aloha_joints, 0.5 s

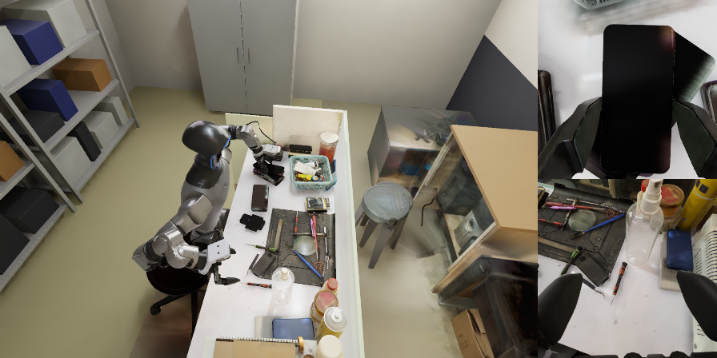R joints 44 -64 -104 -34 73 78 51, 162 -279 215, 75 30 -59, 35 -94 -3, 82. L joints 42 63 56 -33 -74 69 -9, 153 310 55, 47 -5 -88, -9 -100 0, 61. Camera 331 -650 1002, -13 68 -73, 98 18 0
[0.738, 1.098, 0.985, -0.570, -1.287, 1.209, -0.153, 0.75, 0.776, -1.111, -1.813, -0.585, 1.279, 1.360, 0.886, 1.00]

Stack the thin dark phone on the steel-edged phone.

[0.737, 1.122, 1.076, -0.574, -1.361, 1.280, -0.133, 0.61, 0.776, -1.111, -1.813, -0.585, 1.279, 1.360, 0.886, 1.00]
